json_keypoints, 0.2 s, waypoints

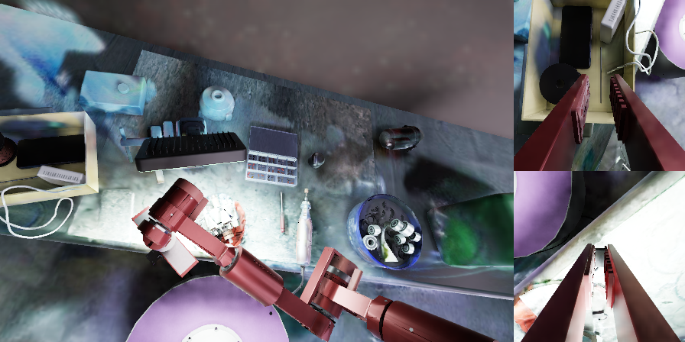R 388 33 30, 0 0 -100, 87 49 0, 7. L 616 390 246, 0 -47 -88, -100 -1 0, 17. Base. Head -20 72. Camera 327 -21 744, 28 -30 -91, -26 -94 22
{"right": {"points": [388.0, 32.9, 149.6, 376.3, 26.1, 29.6, 399.9, 39.2, 29.6]}, "left": {"points": [615.8, 446.1, 352.5, 597.9, 390.1, 246.3, 634.6, 390.3, 246.4]}, "base": [0.0, 0.0, 0.000], "head": [-0.350, 1.249]}

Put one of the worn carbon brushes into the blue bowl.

{"right": {"points": [390.5, 1.4, 177.5, 368.2, -1.6, 59.0, 388.6, 9.3, 57.2]}, "left": {"points": [615.7, 446.2, 352.7, 598.1, 390.2, 246.5, 634.5, 390.4, 246.6]}, "base": [0.0, 0.0, 0.002], "head": [-0.348, 1.248]}
